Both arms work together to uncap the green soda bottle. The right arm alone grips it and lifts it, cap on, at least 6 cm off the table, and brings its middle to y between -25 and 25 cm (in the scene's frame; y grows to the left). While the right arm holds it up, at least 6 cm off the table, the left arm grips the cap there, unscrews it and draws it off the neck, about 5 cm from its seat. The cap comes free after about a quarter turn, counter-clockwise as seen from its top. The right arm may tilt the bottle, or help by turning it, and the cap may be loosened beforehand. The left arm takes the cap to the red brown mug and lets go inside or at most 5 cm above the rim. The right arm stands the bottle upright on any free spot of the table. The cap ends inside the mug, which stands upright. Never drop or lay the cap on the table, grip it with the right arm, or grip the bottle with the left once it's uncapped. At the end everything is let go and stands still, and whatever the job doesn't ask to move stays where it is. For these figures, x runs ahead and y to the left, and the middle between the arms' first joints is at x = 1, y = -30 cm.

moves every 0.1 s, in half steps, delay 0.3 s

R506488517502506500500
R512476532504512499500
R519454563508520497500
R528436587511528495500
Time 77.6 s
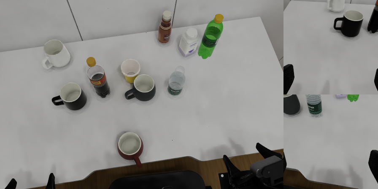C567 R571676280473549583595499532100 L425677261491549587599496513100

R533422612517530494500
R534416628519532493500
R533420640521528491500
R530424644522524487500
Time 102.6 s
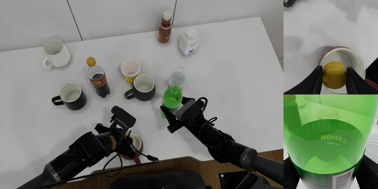C567 R522690323440532573577498564059 L488692293529590531578497437029

R501530494 L509500495500508502490
R501524494 L507498497
R501520494 L507496497
R501518492 L507496497
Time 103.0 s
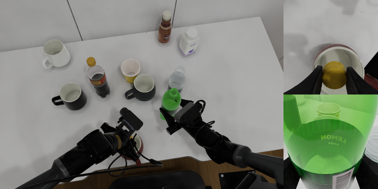C567 R522694323440531574577498564059 L490695292527592527572500430029

R501516492 L507496497
R501516492 L507496497
R501516492 L507496497
R501516492 L505498497
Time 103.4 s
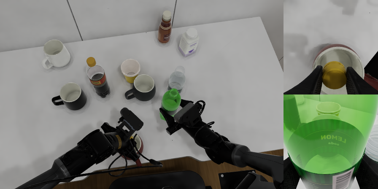C567 R522695323440530574577498564059 L490695292527593527571500430029

R501516492
R501514494
R500510498
R500508498
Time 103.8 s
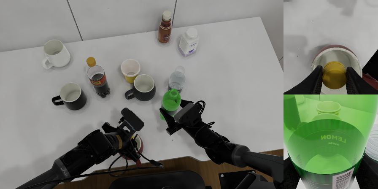C567 R522695323440531574577498564059 L491695292527592527571500429029

R500508498
R502508498
R503508496
R501508496
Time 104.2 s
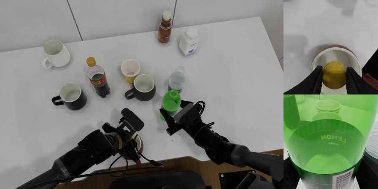C567 R522696323440531574577498564059 L491695292527592527571500429029

R501508496
R502508498
R502508498
R502506498
R502508498
R502508498
R500506498
R501508496
R501508496
R502508498
R502504498496498499540 L500500500500500500534
R502502498496500499540 L500500500500500500534
R515494482496498497534 L496484497500500498528
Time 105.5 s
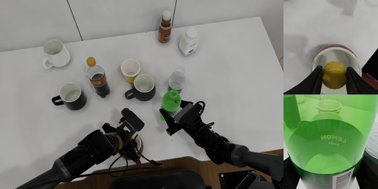C567 R522696323440531574577498564059 L491695292527592527571500429029

R529482470497500495513 L495468495502500498508
R550464445493498495500 L487434490507500493500
R565454428491498493500 L482402483512498490500
R565458428489498490500 L480398483512498488500
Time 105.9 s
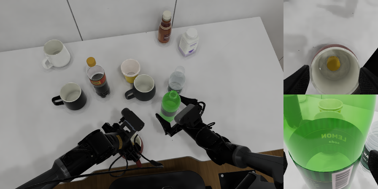C567 R523695321439532572576499565098 L491694292527593526570500429061

R558470436489498490500 L480408485512498490500
R538486461491500493500 L483444492507498493500
R519496480495500495500 L488472496505498497500
R507498495 L492488501
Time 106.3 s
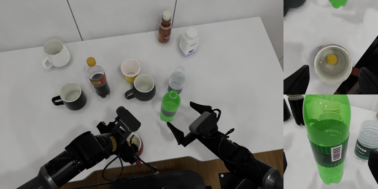C567 R532687310438535570575499566099 L490681289532590530570499428061

R504494501 L494492501
R502494500 L494490501
R502494500 L494490501
R502494500 L493490503
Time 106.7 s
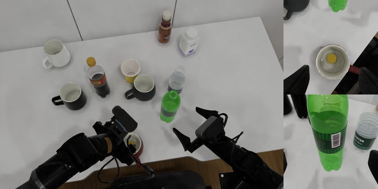C567 R535686307439539569575500566099 L489677288533589531570499428061

R502494500 L493490503
R502494500 L493490503
R502494500 L493490503
R502494500 L493490503
R502494500 L493492503
R502494500 L495492503
R502494502 L495494503
R502496502 L496496501
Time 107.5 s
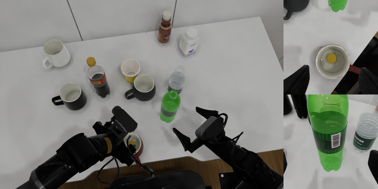C567 R535686307439539569575499567099 L489677288533589531570499428061

R500496502 L496496501
R500496502 L496496501
R500496502 L498498502
R500496502 L498498502
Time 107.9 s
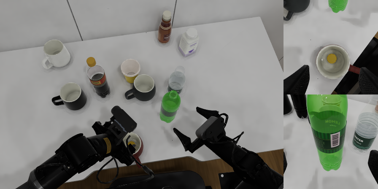C567 R535686307439539569575499566099 L489676288533589532570499428061

R500496502
R500496502
R500496502
R500496502
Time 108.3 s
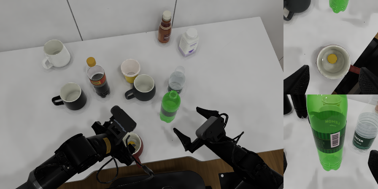C567 R535686307439539569575499566099 L488676288533589532570499429061

R500496500
R500496500
R500496502
hold
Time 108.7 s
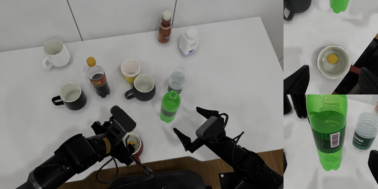C567 R535686307439539569575499566099 L488676288533589533570500429061

hold
hold
hold
hold
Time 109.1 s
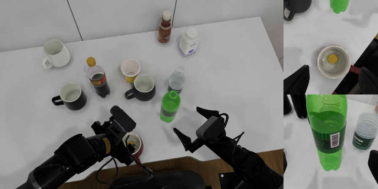C567 R535686307439539569575499566099 L488676288533588533570500429061

hold
hold
hold
hold
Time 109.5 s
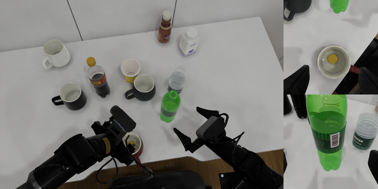C567 R535686307439539569575499566099 L488676288533588533570500429061

hold
hold
hold
hold
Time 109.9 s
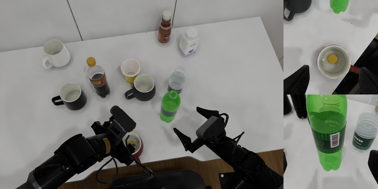C567 R535686307439539569575499566099 L488676288533588533570500429061

done
